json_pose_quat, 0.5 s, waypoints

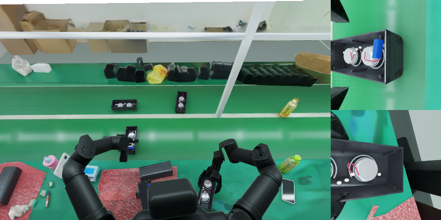R 243 -253 50, -53 23 -82, 39 92 1, 92. L 612 247 91, 53 -3 -85, 5 100 0, 108. Camera -59 16 1244, 63 -4 -77, -7 -100 -1
{"right": {"position": [0.243, -0.253, 0.050], "rotation": [0.295, -0.189, -0.934, -0.063], "gripper": 0.092}, "left": {"position": [0.612, 0.247, 0.091], "rotation": [0.274, 0.025, 0.961, -0.007], "gripper": 0.108}}

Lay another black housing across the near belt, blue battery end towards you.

{"right": {"position": [0.246, -0.253, 0.091], "rotation": [0.293, -0.190, -0.934, -0.067], "gripper": 0.051}, "left": {"position": [0.611, 0.247, 0.091], "rotation": [0.275, 0.025, 0.961, -0.007]}}
